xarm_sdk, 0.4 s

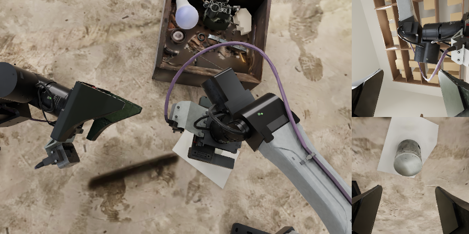R 196 -178 133, -2 14 -99, 100 9 0, 83. L 150 38 300, -15 -95 27, 27 -30 -91, 86. Camera 11 3 866, 27 -9 -96, 30 -94 17
right.set_servo_cartesian([195.6, -177.8, 132.6, -179.8, -8.0, 94.9])
right.set_gripper_position(812)
left.set_servo_cartesian([150.4, 38.5, 300.4, -73.6, 17.6, 175.8])
left.set_gripper_position(845)

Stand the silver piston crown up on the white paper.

finish()
